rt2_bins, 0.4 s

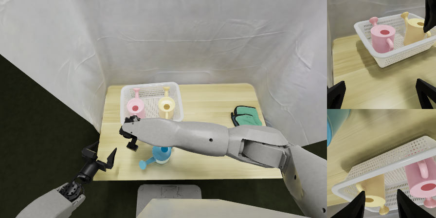R 423 145 191, 33 -14 -93, 39 92 0, 40. L 329 317 187, 89 -34 -31, -36 -93 0, 89. Base. Head 0 64. Camera 164 64 926, 44 -1 -90, 1 -100 1

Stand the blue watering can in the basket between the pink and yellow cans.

0 109 97 131 135 136 86 141 128 128 128 128 128 128 0 128 128 128 128 128
